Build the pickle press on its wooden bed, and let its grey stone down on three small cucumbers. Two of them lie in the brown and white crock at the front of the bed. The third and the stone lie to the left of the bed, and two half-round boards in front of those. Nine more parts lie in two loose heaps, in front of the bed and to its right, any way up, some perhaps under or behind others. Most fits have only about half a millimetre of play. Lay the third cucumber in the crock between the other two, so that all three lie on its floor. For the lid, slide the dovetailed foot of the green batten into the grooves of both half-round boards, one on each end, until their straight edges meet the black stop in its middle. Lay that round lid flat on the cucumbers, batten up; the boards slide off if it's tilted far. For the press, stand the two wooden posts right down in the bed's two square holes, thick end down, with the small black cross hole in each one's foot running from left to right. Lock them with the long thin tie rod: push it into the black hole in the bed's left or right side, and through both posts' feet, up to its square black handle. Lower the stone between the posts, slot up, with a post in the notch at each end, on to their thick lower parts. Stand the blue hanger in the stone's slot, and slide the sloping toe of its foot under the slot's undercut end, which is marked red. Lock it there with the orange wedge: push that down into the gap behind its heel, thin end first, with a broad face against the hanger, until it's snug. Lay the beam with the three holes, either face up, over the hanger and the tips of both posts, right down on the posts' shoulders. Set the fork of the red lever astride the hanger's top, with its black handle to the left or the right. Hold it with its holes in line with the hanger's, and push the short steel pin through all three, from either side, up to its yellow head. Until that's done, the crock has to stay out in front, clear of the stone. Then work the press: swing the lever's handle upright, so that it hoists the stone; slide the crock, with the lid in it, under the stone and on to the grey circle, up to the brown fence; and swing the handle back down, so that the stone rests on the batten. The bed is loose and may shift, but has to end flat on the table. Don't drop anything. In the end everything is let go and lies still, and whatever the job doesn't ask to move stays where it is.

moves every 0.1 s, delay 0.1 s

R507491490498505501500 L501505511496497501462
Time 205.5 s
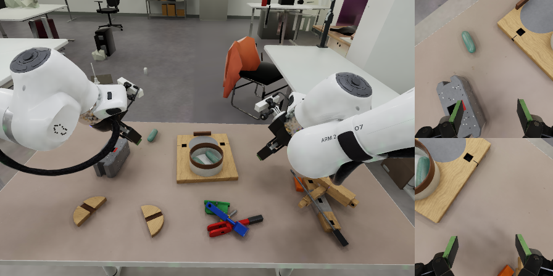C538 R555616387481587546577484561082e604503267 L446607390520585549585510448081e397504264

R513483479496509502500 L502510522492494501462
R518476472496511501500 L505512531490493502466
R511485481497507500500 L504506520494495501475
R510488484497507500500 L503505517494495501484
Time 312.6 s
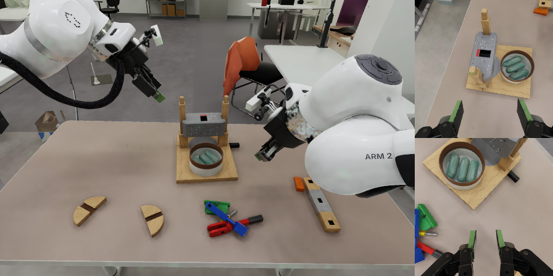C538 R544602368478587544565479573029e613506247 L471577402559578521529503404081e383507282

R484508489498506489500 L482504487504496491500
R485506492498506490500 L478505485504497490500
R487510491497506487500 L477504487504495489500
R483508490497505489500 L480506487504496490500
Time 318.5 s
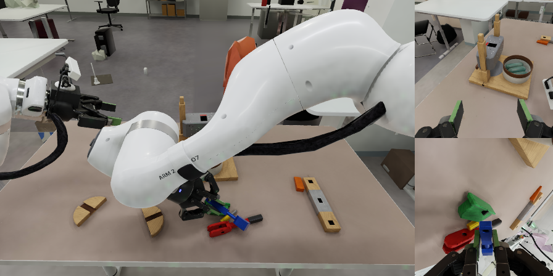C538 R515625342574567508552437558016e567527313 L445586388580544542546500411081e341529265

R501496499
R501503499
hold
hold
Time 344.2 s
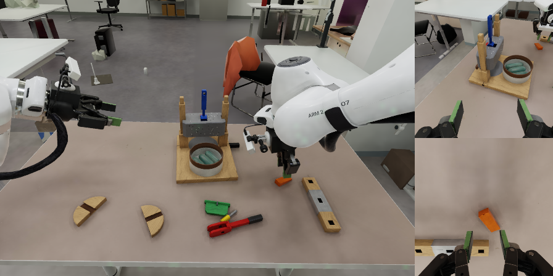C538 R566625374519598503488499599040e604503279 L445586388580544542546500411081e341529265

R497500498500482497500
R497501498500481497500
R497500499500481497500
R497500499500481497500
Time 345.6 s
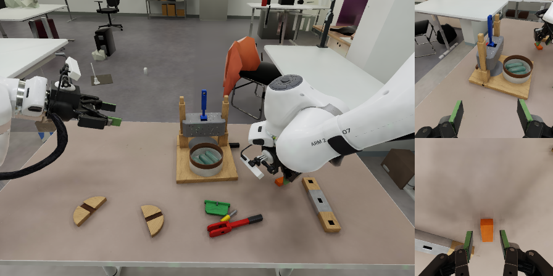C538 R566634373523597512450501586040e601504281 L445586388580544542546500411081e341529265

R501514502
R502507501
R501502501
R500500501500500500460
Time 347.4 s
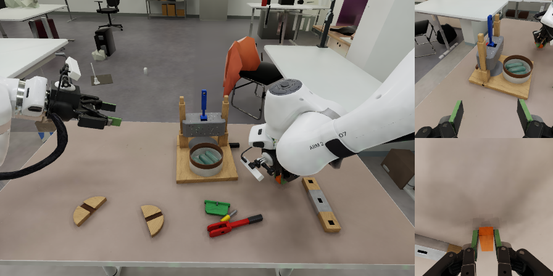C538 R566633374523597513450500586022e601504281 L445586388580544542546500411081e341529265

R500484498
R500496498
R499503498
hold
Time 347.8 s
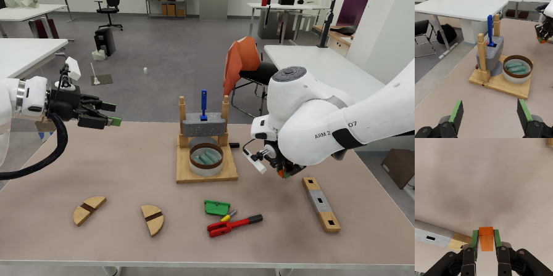C538 R567627374523597512450501586022e604503278 L445586388580544542546500411081e341529265

hold
hold
R493483504505505500490
R487466507510511500490
R485455508513512499490
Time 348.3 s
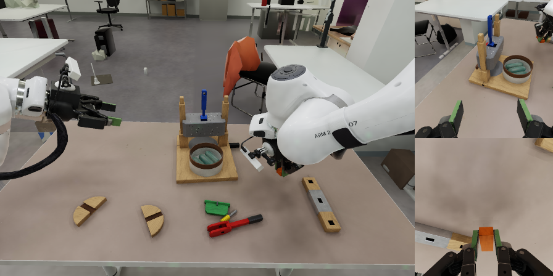C538 R564624375523596516455496589022e604503276 L445586388580544542546500411081e341529265

R488459507512512498490
R488463509512513499490
R488462509511513499490
R488460508512512499490
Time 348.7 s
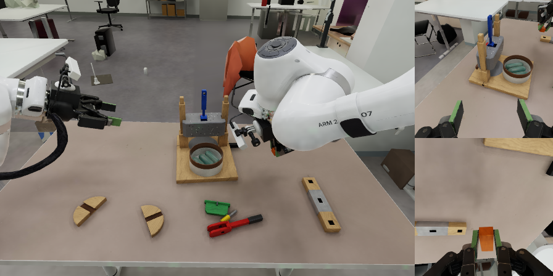C538 R557604379528591529474478594022e606503270 L445586388580544542546500411081e341529265

R488460508512513499490
R487463508512513499490
R488464509511512500490
R487476510512511502490
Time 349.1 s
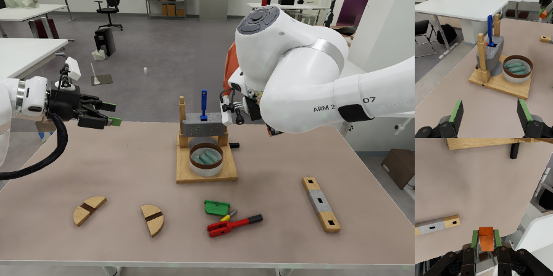C538 R551588383535585539492461592022e604503268 L445586388580544542546500411081e341529265

R487487510513510504490
R487495509514509506490
R486495510514509507490
R487494510514509507490
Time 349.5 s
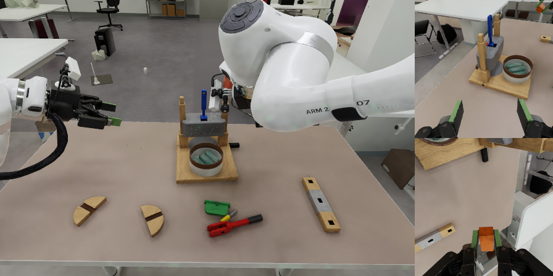C538 R546584386534580549507446584022e602503269 L445586388580544542546500411081e341529265

R486495510514508506490
R486495510514508506490
R487494510513509507490
R486494510513509508490
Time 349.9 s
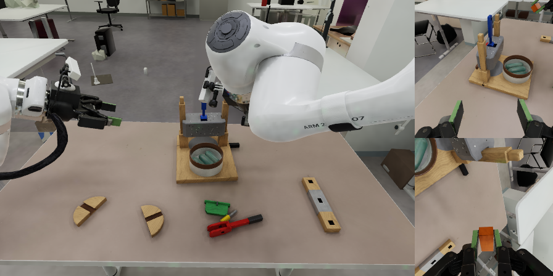C538 R539581390534571561526430567022e600503270 L445586388580544542546500411081e341529265

R486495510513508508490
R485499510513506509490
R485500510512505511490
R486501511512505513490
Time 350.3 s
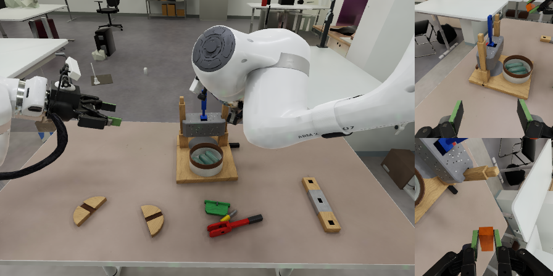C538 R533580394532565569541425552022e598503272 L445586388580544542546500411081e341529265

R487502510512504514490
R486503510512504513490
R486503509512504513490
R485503510512504513490
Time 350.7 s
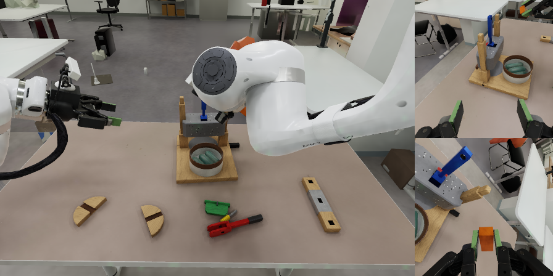C538 R527581397524557578559427535022e596503274 L445586388580544542546500411081e341529265

R485502510512504514490
R486502510511504514490
R485502510511503514490
R485504510509502516490
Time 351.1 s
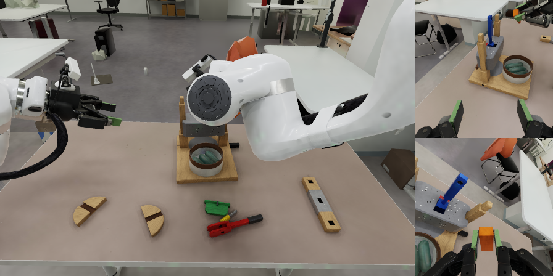C538 R520582401518548586575437519022e594504277 L445586388580544542546500411081e341529265

R485506510508500517490
R486505511507499517490
R486506510507499518490
R485506510507499518490
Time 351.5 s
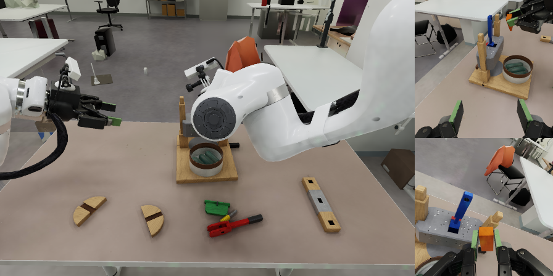C538 R514584405508541591589457512022e592505282 L445586388580544542546500411081e341529265

R485506510507499518490
R486505510506499517490
R488504508505499514490
R491503507504500511490
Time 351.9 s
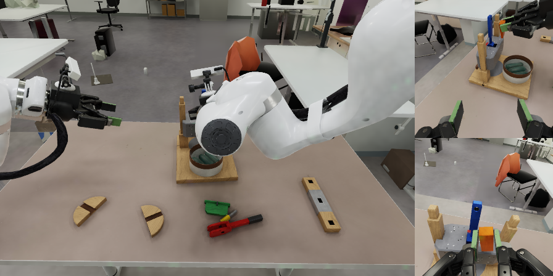C538 R508587408497533594598480510022e589506286 L445586388580544542546500411081e341529265

R495501504503500505490
R496501503502500504490
R495501503502500507490
R494502504503499507490
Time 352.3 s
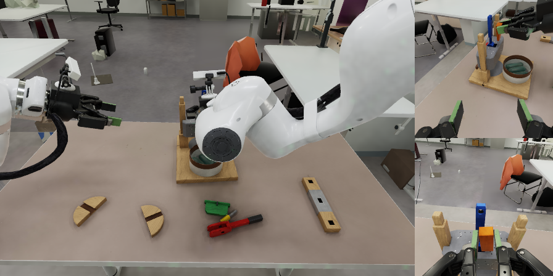C538 R506588410494530595599490509022e588507289 L445586388580544542546500411081e341529265

R494502505504499507490
R494501504503500507490
R496501503502500504490
R498500502
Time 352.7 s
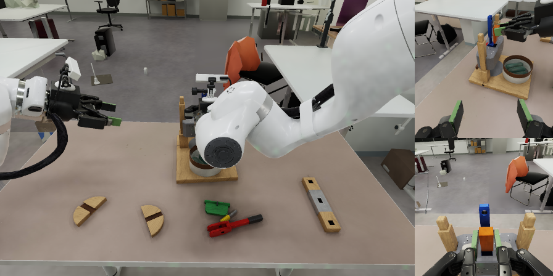C538 R503589411491525596600500509022e587508291 L445586388580544542546500411081e341529265

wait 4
R500499500
R500500500
R500503500
R500506500
R500507499
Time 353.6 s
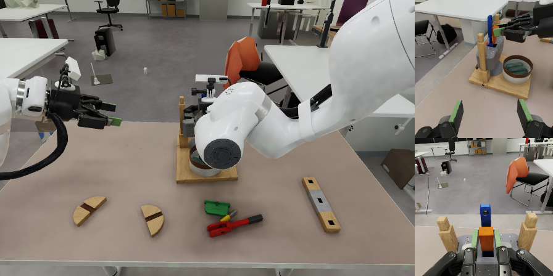C538 R503590412491525596600500509022e587508292 L445586388580544542546500411081e341529265

R500506499
R500506500
R500507500
R500507500
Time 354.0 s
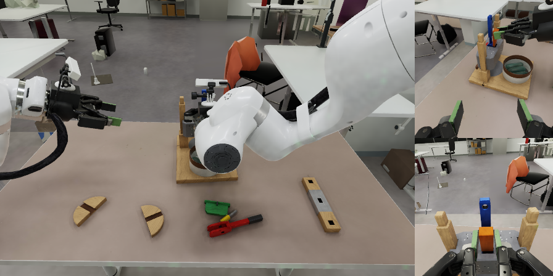C538 R503592412491525596600500509022e586508293 L445586388580544542546500411081e341529265

R500506500
R500506500
R500507500
R500507499
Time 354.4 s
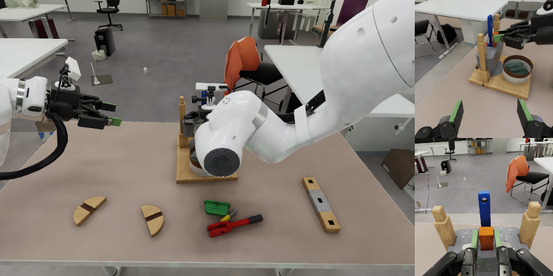C538 R503594412491525596600500509022e585509294 L445586388580544542546500411081e341529265

R500506499
R500506500
R499507500
R499507500
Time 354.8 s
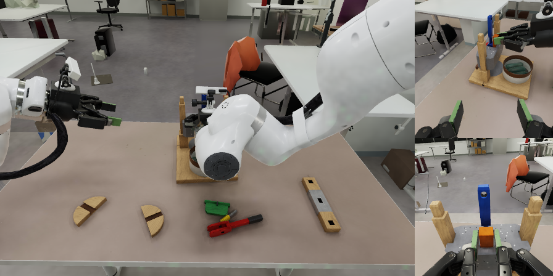C538 R503597412491524597600500509022e585509295 L445586388580544542546500411081e341529265

R499507499
R500507499
R500509499
R500509499
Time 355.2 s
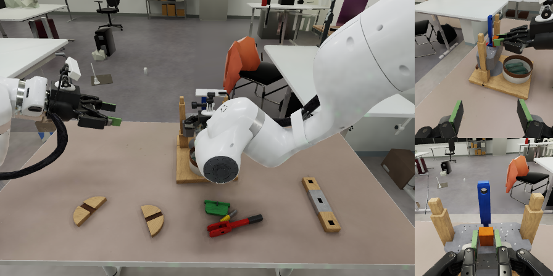C538 R503598412491523597600500509022e584510296 L445586388580544542546500411081e341529265

R500500500500500500490
hold
hold
hold
R500500500500500500514
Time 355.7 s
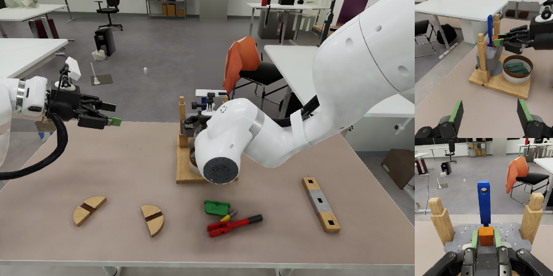C538 R503598412491523597600500509022e584510296 L445586388580544542546500411081e341529265

R500500500500500500514
R500500500500500500514
R500500500500500500506
hold
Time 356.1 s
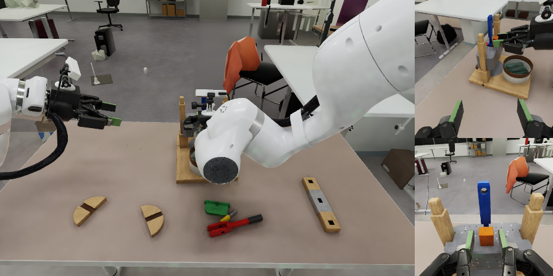C538 R503598412491523597600500509036e584510295 L445586388580544542546500411081e341529265

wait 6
R501494491
R502487483
R504480474
R505479473
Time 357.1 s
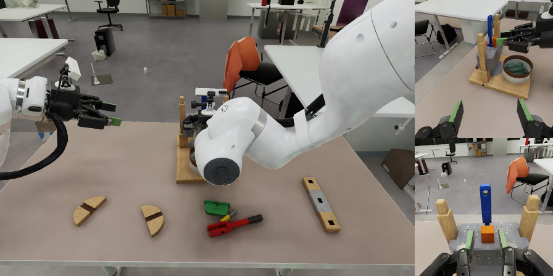C538 R503593406491523597600500510036e586508291 L445586388580544542546500411081e341529265

R503489484
R502498495
R501504502
R500501502
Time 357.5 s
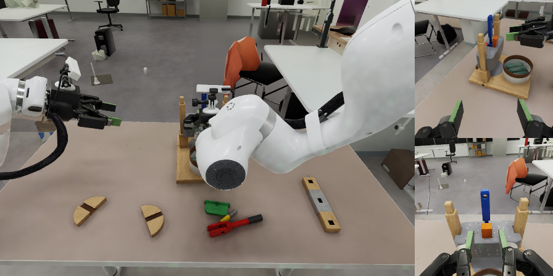C538 R504591402491523597600500509036e588506285 L445586388580544542546500411081e341529265

hold
hold
hold
hold
R513506493493500500523
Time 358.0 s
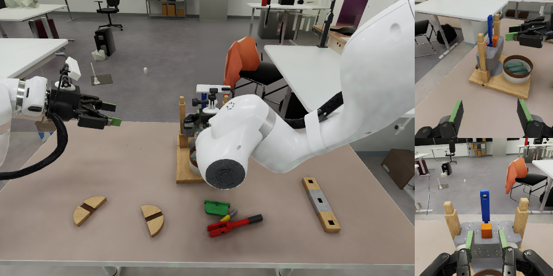C538 R504590402491523597600500509036e589506284 L445586388580544542546500411081e341529265

R525511487487500499523
R527507486487500498519
R525506487488501499510
R526513485485501499500
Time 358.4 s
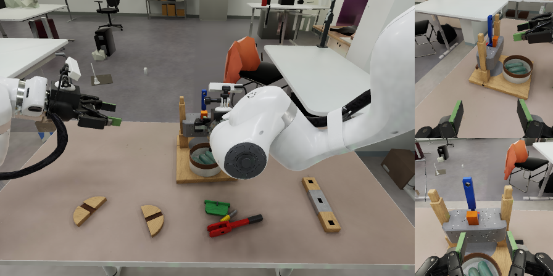C538 R513594398491538592600501509058e593504279 L445586388580544542546500411081e341529265

R526509488487501499500
R526506487488500499500
R526512484486500498500
R525510486487500499500
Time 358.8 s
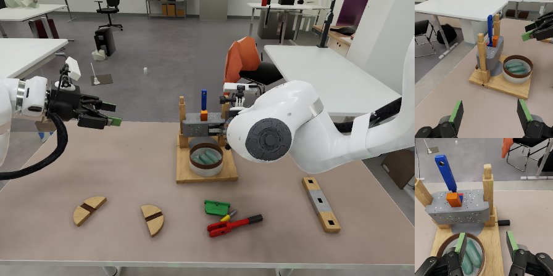C538 R524600391493558581600501508059e598503272 L445586388580544542546500411081e341529265

R525505487487501499500
R526511484485501498500
R524510486487500499500
R523507486488500500500
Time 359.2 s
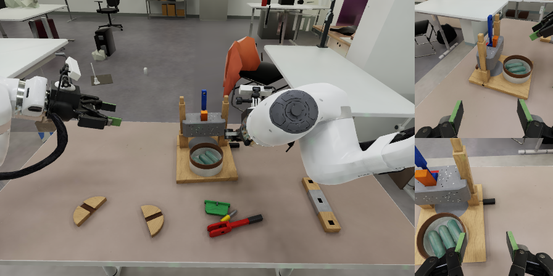C538 R534603386495571570600501506059e602503267 L445586388580544542546500411081e341529265

R526510484486500499500
R524508486487500499500
R524507485487500499500
R526510484485500499500
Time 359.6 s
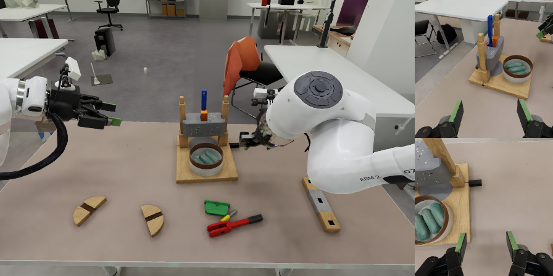C538 R544607381496582556600501505059e609503263 L445586388580544542546500411081e341529265

R523508486487500500500
R522506487488500500500
R526510484486500499500
R523508486487500499500
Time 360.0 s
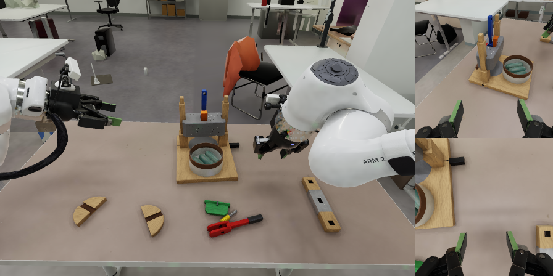C538 R555612375498592539600501504059e616504262 L445586388580544542546500411081e341529265

R522506487488500500500
R524510485486500499500
R523508488487500500500
R522506488488500500500
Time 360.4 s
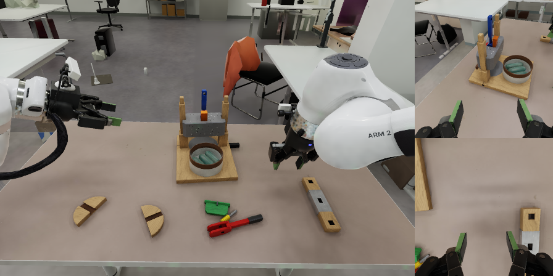C538 R566616369499598520600500503059e621504262 L445586388580544542546500411081e341529265

R524509484486500500500
R523507487487500500500
R521506490488500500500
R521508488487500499500
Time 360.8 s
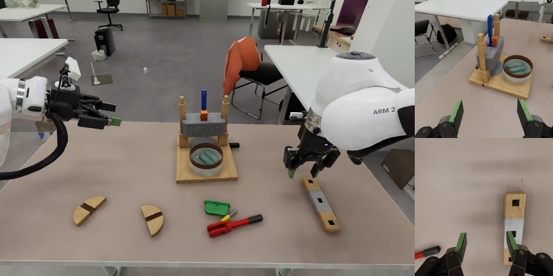C538 R577620362500600500600500503059e622505263 L445586388580544542546500411081e341529265

R521509489488500500500
R511503496494500500500
R508502495495500500500
R510503494494500500500
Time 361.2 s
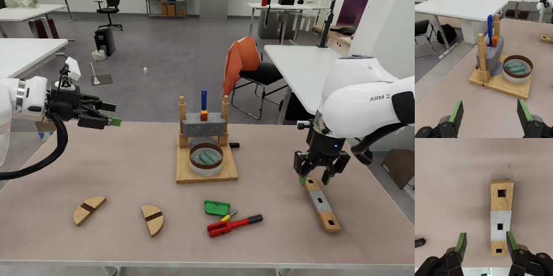C538 R583623358501599487600499503059e621504267 L445586388580544542546500411081e341529265

R512504495494500500500
R509503498495500500500
R505502497496500500500
R505501498497500500500
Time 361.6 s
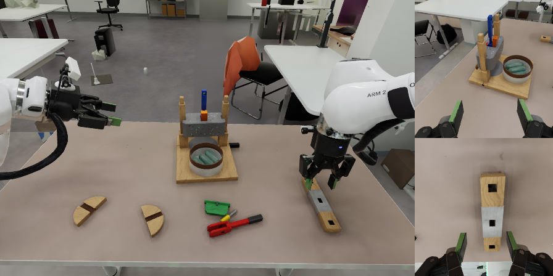C538 R587625356501598479600499502059e620504268 L445586388580544542546500411081e341529265

R506501497497500500500
R506502497497500500500
R506502498497500501500
R502500499
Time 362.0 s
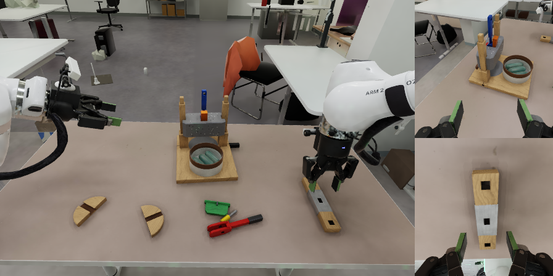C538 R590626355502597475600499503059e619504270 L445586388580544542546500411081e341529265

hold
hold
hold
hold
hold
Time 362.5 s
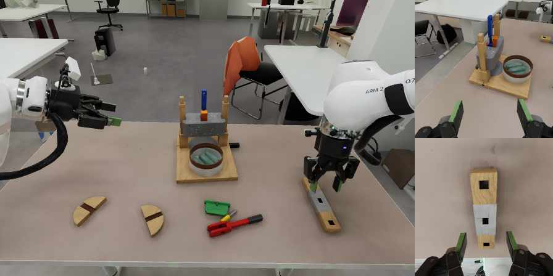C538 R590626355501597475600500502059e619504270 L445586388580544542546500411081e341529265

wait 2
R501510499
R501520497
R500528497
R499526498
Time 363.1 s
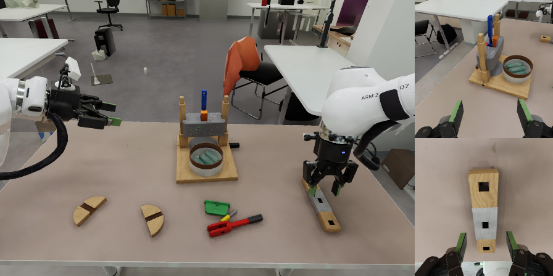C538 R590632353501597474600499503059e617504272 L445586388580544542546500411081e341529265

R500518500
R500514500
R500507500
R499503500
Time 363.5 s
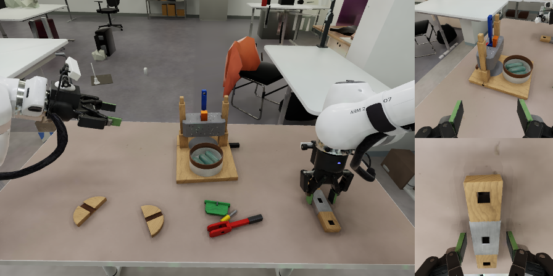C538 R590638353501597474600500503059e614503276 L445586388580544542546500411081e341529265

R499500501500500500460
R499500501500500500460
R500500500500500500460
R500501500500500500460
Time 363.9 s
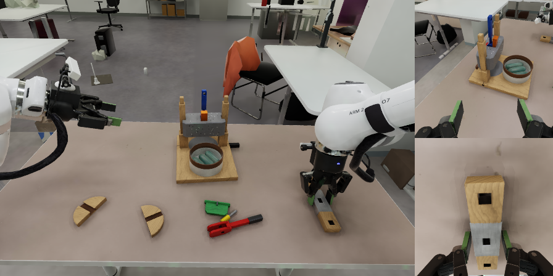C538 R590638353501597474600500503041e614503276 L445586388580544542546500411081e341529265

R500501500500500500460
R500501500500500500460
R500501500500500500460
hold
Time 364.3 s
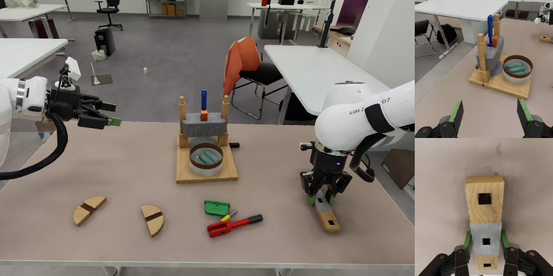C538 R590638353501597474600500503041e615503275 L445586388580544542546500411081e341529265

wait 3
R500492500
R501484500
R501473500
R501469499
R501482499
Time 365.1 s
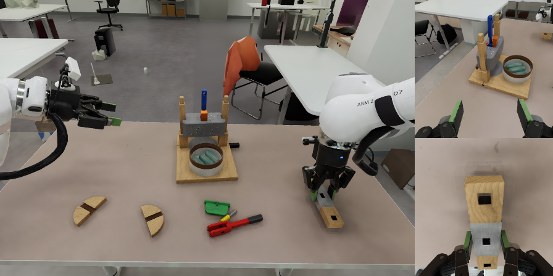C538 R590631353500597474600500503041e617504272 L445586388580544542546500411081e341529265

R500494500
hold
hold
hold
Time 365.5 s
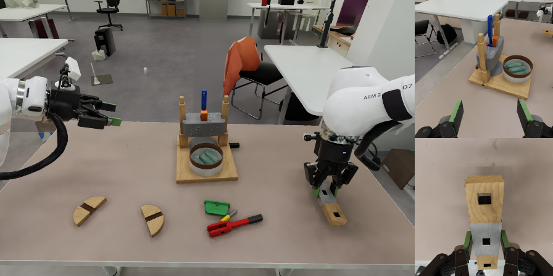C538 R590628353501597474600500503041e618504270 L445586388580544542546500411081e341529265

hold
hold
hold
hold
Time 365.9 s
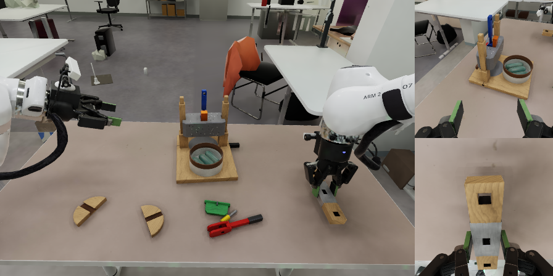C538 R590628353501597474600500503041e618504270 L445586388580544542546500411081e341529265

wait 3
R492480506500505500490
R483461512500509500490
R477448515499509500490
R478452514499509500490
R478456514499510500490
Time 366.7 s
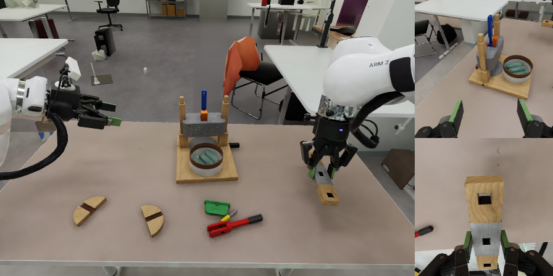C538 R583612358498597475600500490041e618504268 L445586388580544542546500411081e341529265

R478455514499510500490
R478455515499509500490
R478455516500509500490
R478457516499510500490
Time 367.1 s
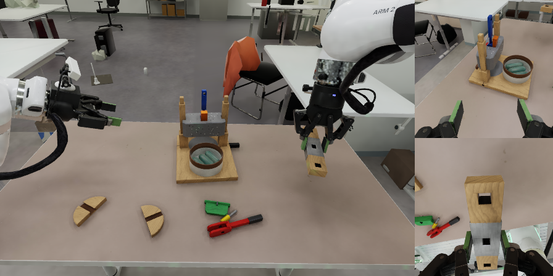C538 R573590365494597476597500474041e615503270 L445586388580544542546500411081e341529265

R477459516499511500490
R474473518499512500490
R472485519499512500490
R478494515499509500490
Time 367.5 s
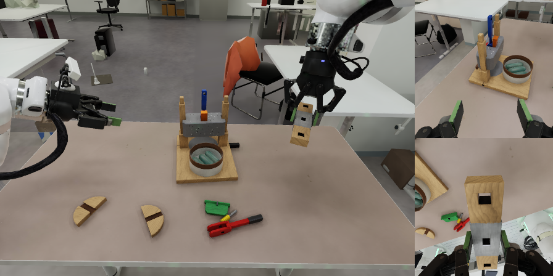C538 R565578371490597477591500459041e611503274 L445586388580544542546500411081e341529265

R478493517500509500490
R475491518500512500490
R476494517500510500490
R476497518500510500490
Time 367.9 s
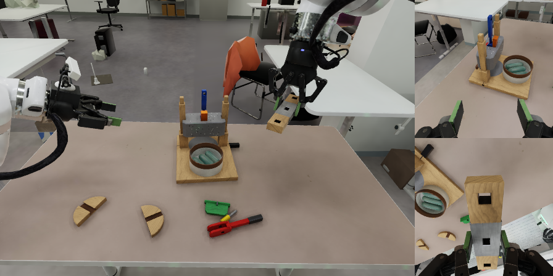C538 R555574378487597478584499446041e605503280 L445586388580544542546500411081e341529265

R474495520500513500490
R477494517500510500490
R476498518499510500490
R474499519500513501490
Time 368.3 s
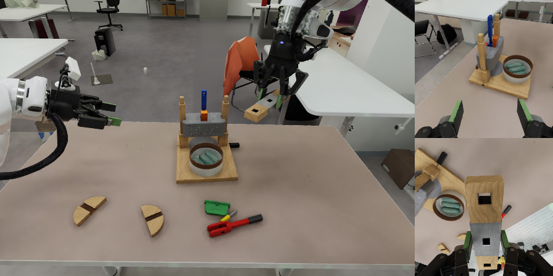C538 R545573385483597480572498431041e599505287 L445586388580544542546500411081e341529265

R477499518501510501490
R476501517500510500490
R474500519499512500490
R476500518500509500490
